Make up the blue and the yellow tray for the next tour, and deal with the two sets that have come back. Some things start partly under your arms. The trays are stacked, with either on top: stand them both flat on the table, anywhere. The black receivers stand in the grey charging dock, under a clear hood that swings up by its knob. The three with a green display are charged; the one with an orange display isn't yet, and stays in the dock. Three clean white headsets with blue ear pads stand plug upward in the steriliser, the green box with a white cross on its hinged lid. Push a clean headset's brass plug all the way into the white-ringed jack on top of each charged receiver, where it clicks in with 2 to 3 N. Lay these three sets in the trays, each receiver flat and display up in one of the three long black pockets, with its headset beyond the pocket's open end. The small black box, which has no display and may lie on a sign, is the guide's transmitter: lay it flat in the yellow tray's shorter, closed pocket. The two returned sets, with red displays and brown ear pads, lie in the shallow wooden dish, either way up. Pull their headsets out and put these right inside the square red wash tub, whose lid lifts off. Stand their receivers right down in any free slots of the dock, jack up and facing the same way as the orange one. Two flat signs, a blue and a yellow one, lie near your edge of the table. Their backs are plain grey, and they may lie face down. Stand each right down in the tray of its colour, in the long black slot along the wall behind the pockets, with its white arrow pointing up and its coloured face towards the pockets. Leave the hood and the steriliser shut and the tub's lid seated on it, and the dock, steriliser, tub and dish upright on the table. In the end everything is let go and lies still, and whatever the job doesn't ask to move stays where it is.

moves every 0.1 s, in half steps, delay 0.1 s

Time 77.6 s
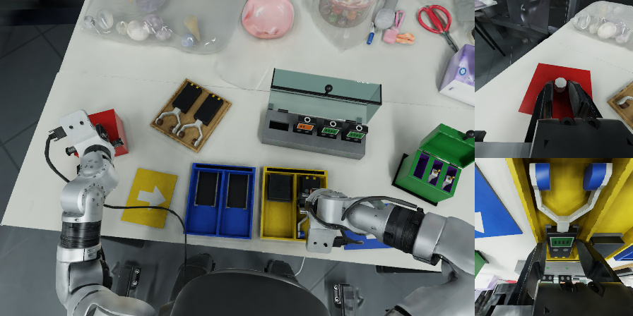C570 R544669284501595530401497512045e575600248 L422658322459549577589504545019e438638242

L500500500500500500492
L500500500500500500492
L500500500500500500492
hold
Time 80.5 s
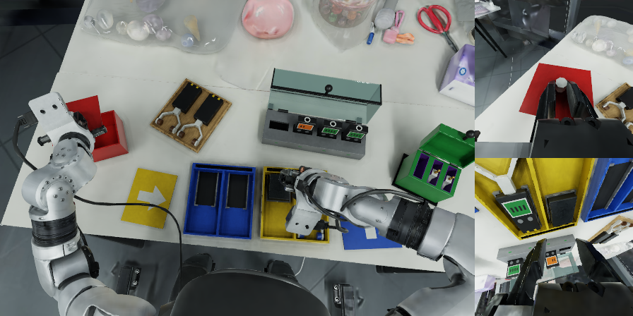C570 R533655293483589543406472519045e574597248 L420641321460550577589503545016e434632246

R486486512506504511500 L484478488
R472474527509508521500 L468456479499500496490
R465468532512510526500 L461448472497500494490
R467466534512512526500 L453484463497500492490
R469462533513514528500 L444518456497500494490
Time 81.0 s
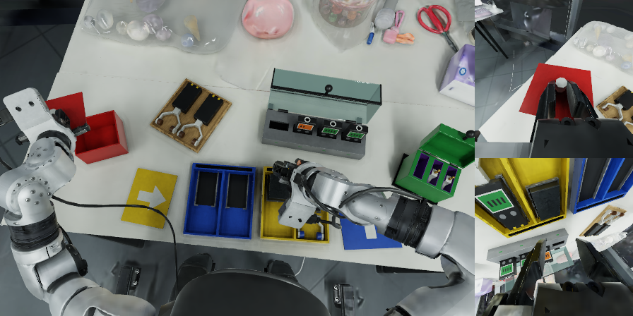C570 R528651297475584549410461521045e574597249 L414634318460551577589502545016e431628245

R471462531513514528500 L440532457
R475460531511514529500 L442534465
R477458530510514527500 L446544470505496503490
R479458530510514527500 L448556470505496505490
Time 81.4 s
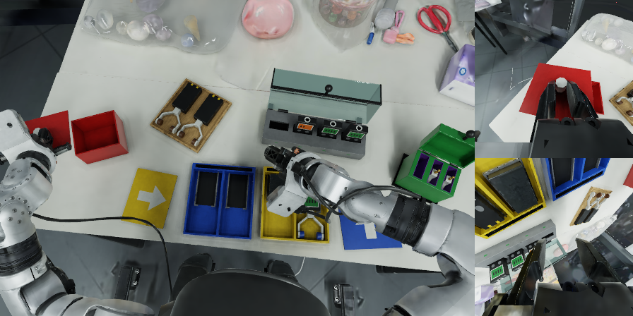C570 R523644302466575556419446524045e574598249 L406641311463553576590500544016e428628236

R485458531511516529500 L455562473505496507490
R487456531511516529500 L462568476503498508490
R489456530511514529500 L468572479501500508490
R493454530511516529500 L470576481501500508490
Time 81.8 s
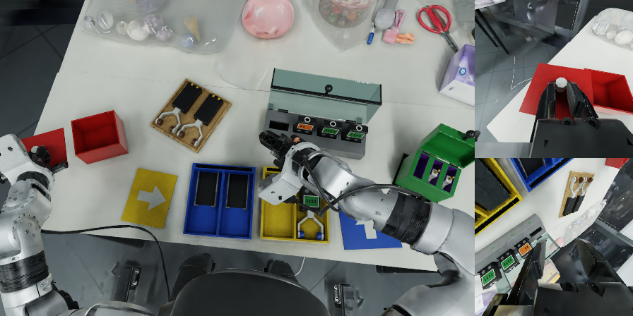C570 R520637307460566564432432527045e573599250 L399652306461551577589500545016e429632229

R497452531509518531500 L473580482499500508490
R496456527508516527500 L477574483499500506490
R501452528509518531500 L484568486497500507490
R507444533510520537500 L490566491
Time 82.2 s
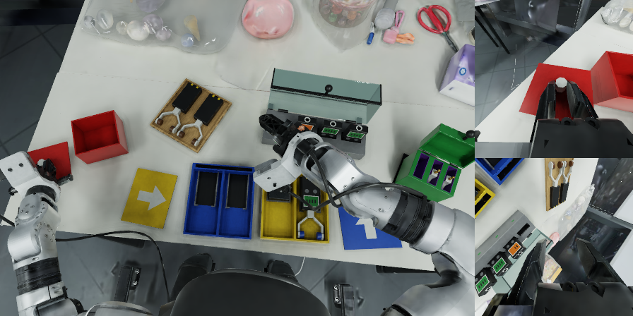C570 R519630311456556571447421529045e574599250 L396665304460549577589501545016e432635227

R516440534511524541500 L495546495
R524438535511526541500 L497524492
R532440533511528541500 L499510492
R535442531509528541500 L501506494
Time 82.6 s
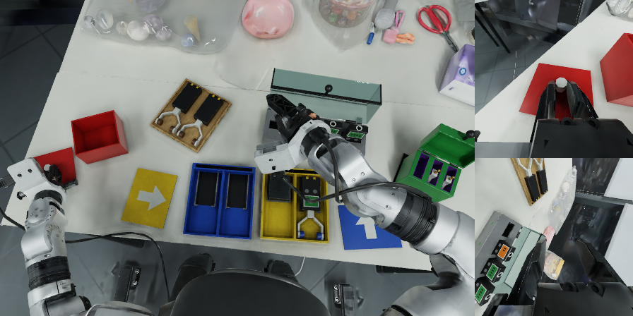C570 R521622316455542579471410531045e574601249 L395671304459549577589502545016e434637227

R545448529508528539500 L501506494
R551450528506528539500e509522490 L499508494
R557454525506530539500e508524489 L499506494
R558450523509530541500 L499504496
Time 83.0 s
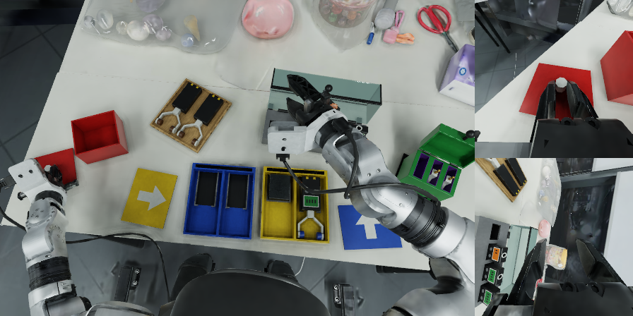C570 R528615321460530587498405532045e575604247 L395671304459549577589503545016e434637227

R560456519508530539500 L499502496
R566464518506530538500
R573470514504530538500
R577476512504530538500
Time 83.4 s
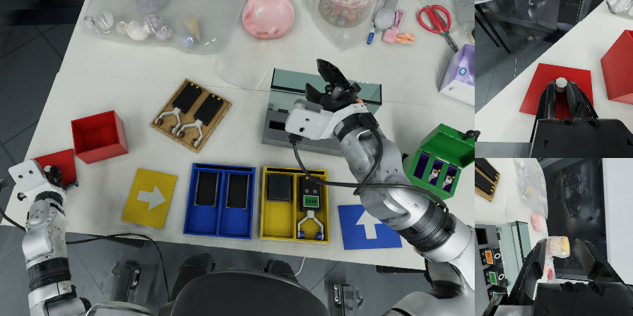C570 R538610324471520594526407528045e577607246 L395671303459549577589503545016e434637227

R578482507502532538500
R580486503502532538500
R583492501500532536500
R585496496500532536500
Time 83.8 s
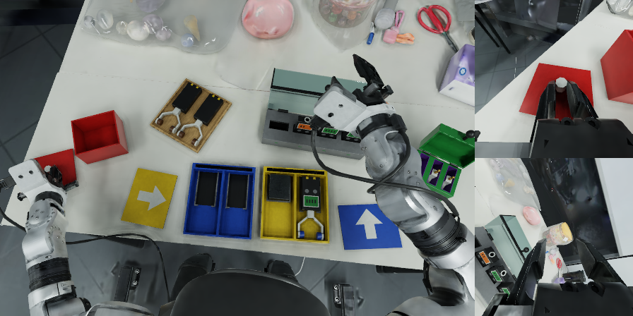C570 R550610325485516598551417521045e578610243 L395671303459549577589503545016e434637227

R584500494500532536500
R586506490500532536500
R583512486500532535500
R580516483500532535500
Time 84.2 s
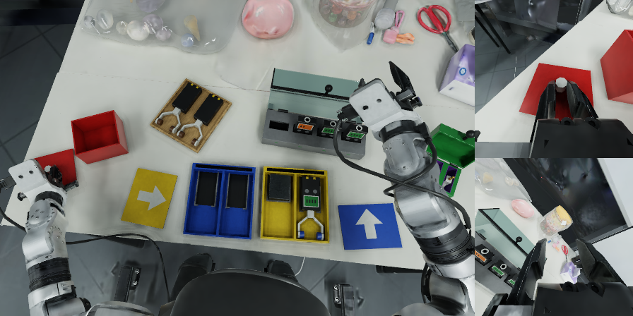C570 R564613323500516599572431511045e579614239 L395671303459549577589503545016e434637227

R578524479498530535500
R577528475497530533500
R554516481498520523500
R549518480497520521500
